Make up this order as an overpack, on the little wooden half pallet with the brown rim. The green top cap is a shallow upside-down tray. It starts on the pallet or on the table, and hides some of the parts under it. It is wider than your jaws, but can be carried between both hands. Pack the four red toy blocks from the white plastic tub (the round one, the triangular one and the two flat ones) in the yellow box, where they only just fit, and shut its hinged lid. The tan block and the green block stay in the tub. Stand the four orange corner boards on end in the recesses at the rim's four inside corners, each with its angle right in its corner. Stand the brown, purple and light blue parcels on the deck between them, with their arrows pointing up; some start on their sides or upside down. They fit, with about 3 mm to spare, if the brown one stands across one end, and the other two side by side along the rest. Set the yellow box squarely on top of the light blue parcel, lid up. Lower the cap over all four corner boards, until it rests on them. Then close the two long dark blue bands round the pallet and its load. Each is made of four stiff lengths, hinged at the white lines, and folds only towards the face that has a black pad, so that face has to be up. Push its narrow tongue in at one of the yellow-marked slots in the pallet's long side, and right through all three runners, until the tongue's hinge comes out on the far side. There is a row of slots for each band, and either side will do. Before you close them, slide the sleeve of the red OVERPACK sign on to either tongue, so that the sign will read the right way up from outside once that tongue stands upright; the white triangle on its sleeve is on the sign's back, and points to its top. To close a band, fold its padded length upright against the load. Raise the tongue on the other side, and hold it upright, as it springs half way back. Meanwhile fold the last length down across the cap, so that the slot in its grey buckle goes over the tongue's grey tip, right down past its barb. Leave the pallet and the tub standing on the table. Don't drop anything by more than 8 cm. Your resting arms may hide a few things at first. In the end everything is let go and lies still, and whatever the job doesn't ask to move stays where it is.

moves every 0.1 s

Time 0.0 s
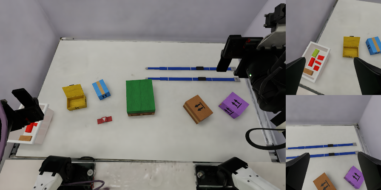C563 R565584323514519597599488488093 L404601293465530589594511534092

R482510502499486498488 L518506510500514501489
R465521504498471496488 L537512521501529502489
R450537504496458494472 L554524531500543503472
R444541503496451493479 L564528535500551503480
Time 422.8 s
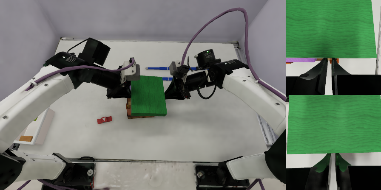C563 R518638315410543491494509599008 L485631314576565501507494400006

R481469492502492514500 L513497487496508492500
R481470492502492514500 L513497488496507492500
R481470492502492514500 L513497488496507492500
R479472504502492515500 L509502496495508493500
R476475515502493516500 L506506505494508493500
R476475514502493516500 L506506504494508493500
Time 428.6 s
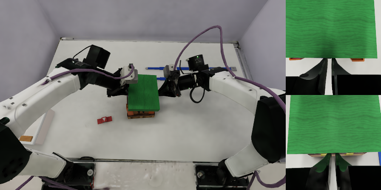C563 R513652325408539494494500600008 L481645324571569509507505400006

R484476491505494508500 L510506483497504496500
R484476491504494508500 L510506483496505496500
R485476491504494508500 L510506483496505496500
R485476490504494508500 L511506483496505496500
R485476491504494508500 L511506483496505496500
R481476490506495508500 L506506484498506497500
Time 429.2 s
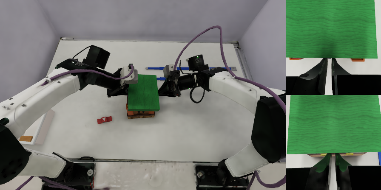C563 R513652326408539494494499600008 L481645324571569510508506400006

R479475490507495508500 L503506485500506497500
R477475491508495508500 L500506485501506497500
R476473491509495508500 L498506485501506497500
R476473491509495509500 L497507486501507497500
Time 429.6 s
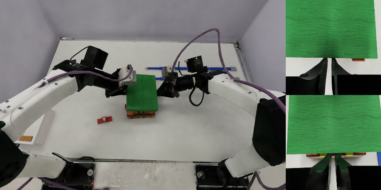C563 R511652325408540497495496600008 L479644324571569512507509401006

R476472491509495509500 L497507487501507497500
R477473492508495509500 L498507487501507497500
R479473492507495508500 L500506486500507496500
R482474492506495508500 L503505486499506496500
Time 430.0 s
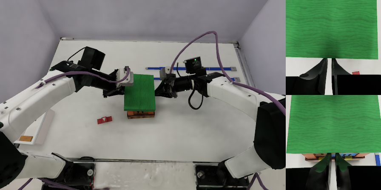C563 R509652325408539499496494600008 L477645325571570513505512401006

R484475492506495508500 L505505486498506496500
R485475492506494508500 L506504485498506496500
R484475492506494507500 L506504485498505496500
R484475492506494507500 L506504485497505496500
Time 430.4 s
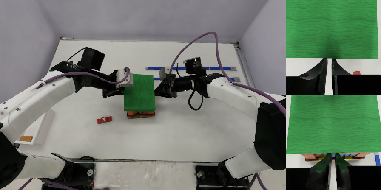C563 R509652325408539499496493600008 L476645324571570512504513401006

R485475493506494507500 L506503486497505496500
R486475493506494507500 L507501489497504496500
R486475493506494507500 L507501490497504496500
R486475493506494507500 L507501490496503496500
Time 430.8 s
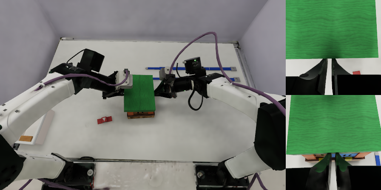C563 R509652325408539499496493600008 L476646324571569513503514401006

R486475493506494507500 L507501490496503496500
R486475493506494507500 L507501490496503496500
R488470494505492510500 L511498489494502497500
R490464496505489513500 L515494487491502499500
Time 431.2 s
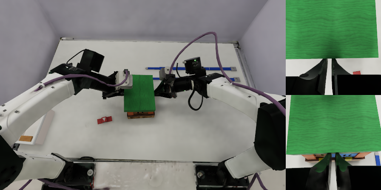C563 R509652325408539499496493600008 L476646323571569513503515401006

R490464495505489513500 L515494488491502499500
R489464495505489513500 L514494489492502499500
R486467494505490513500 L511497492493501499500
R485469494505490512500 L510499494493501498500
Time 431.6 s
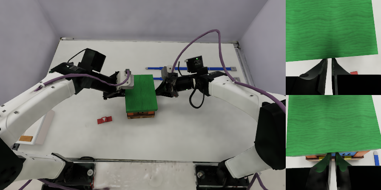C563 R510650325407538498495493600008 L478645322571569511502513401006

R485470494505491512500 L510499494494501498500
R485470495505491512500 L510499494494501498500
R485470495505491512500 L510499494494501498500
R485470495505491512500 L510499494494501498500
R484473495506492510500 L510496495494503497500
R483476496506494509500 L510494497494505495500
R482478497506496507500 L511492498494507493500
R481479497506497507500 L511491499494507492500
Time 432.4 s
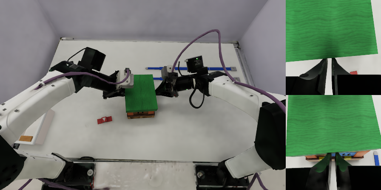C563 R510650325407537498495494600008 L477644322572569509502511401006

R482479497507497507500 L511492498494506492500
R482478497507496507500 L511493497495505493500
R484476497507495507500 L512494495495505494500
R484475497508495508500 L512495495495504495500
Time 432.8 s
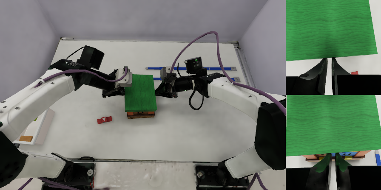C563 R509652325408538499497495600008 L477643323573568508500511401006

R484474497508495508500 L511496495495504495500
R483474497508495508500 L511496495495504495500
R483474497508494508500 L511496495495504495500
R483474497508494508500 L511496496495504496500
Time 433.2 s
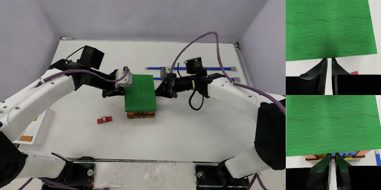C563 R509652325408538499497495600008 L477643323573568508500511401006

R484476498505493503500 L512500498494504491500
R484478498502492498500 L512504501494504486500
R483476501501491496500 L510506503492503484500
R481477502501491496500 L508510503491502483500
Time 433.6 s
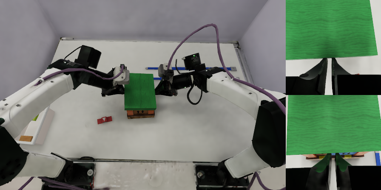C563 R509650326410544497495498600008 L477644325578562507502509400006

R481482502502492497500 L510513501491502485500
R481486502503493499500 L511513499491502486500
R481486501505493501500 L511510498493502488500
R482488500505493503500 L511507497493503490500
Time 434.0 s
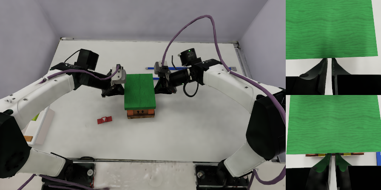C563 R509651327414551494494502600008 L476648326582556506503505400006

R481488499506494505500 L510507495494503492500
R481489499507494506500 L509508494494503493500
R480490499507494507500 L508510493494502494500
R480492498507493507500 L508511493493502494500
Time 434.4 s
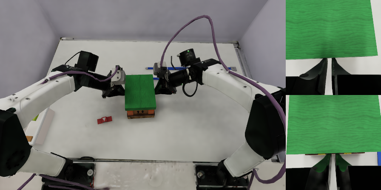C563 R510652327415553494494502600008 L477649326584554505503505400006

R480493498506493508500 L508510493493502495500
R480491499507493508500 L508507494493502495500
R480490499506494508500 L508505494493502495500
R480490498506494508500 L508504493493502495500
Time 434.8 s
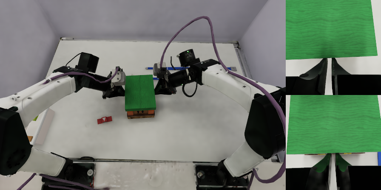C563 R510653327415553494494502600008 L477651326584554505503505400006

R480490498506494508500 L508503493493502495500
R480490498506494508500 L508503493493502495500
R480489498506494508500 L508503493493502495500
R480489498506494508500 L508503493493502495500
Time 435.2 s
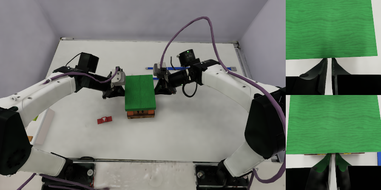C563 R509653328415553494494502600007 L477651326584554505503505400006

R480489498506494508500 L508503493493502495500
R495488499504496505500 L495505486494502498500
R509487499502498502500 L481506479494503501500
R518485499501499500500 L477491482494501501500
R524481500499500499500 L475474488495499502500
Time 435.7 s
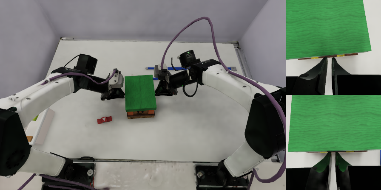C563 R512654326416554492492503600007 L475650323585552502500504400006

R526465501501500498500 L479465500497496503500
R524450501502499498500 L487460510501497503500
R535463509503498489510 L491474507500497503500
R550482517503498480510 L490490500496497504500
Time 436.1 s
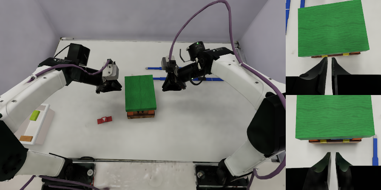C563 R520644329419558493493502600013 L474639327586550505500510401006

R567504528503500471520 L489501495494497504500
R577524532500501465513 L489502496494497504500
R581531533499501462520 L489502498495497504500
R582526534501501462512 L489502498495496504500
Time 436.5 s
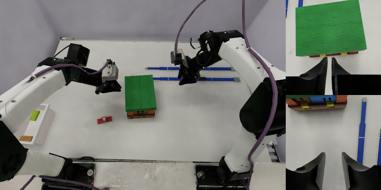C563 R540649341439579495496503600035 L473639325586551504500508400006

R582520536502500462513 L490501499495496504500
R583518537503501462505 L492502499496497504500
R581518538502502463500 L495502500497498503500
R579518537502503464500 L496504500498498503500
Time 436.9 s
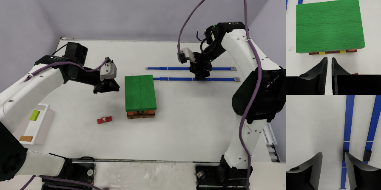C563 R562656353468595498499502600044 L472638325585552504502506400006

R566518539505504470500 L497505500499499503500
R555518541508504475500 L498504501
R536525523504502484500 L499503501
R522532510501501490500 L500502501
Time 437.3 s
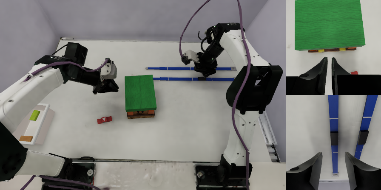C563 R575664361487599500502501600044 L471639325584554505502505400006

R513523503500501494500
R510515500500501496500
R508503506502501497500
R507499505503501497500
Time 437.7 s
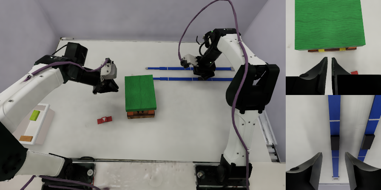C563 R576669361489599498502502600044 L471639325584554505502505400006

R507499504502501497500
R507499503502501497500
R506499502
R505499501
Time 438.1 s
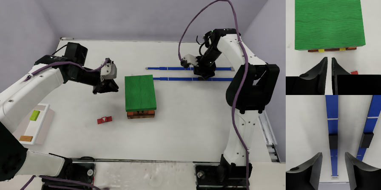C563 R577669362491600499502501600044 L471639325584554505502505400006

R504498500
R502498500
R500498500
R499498500
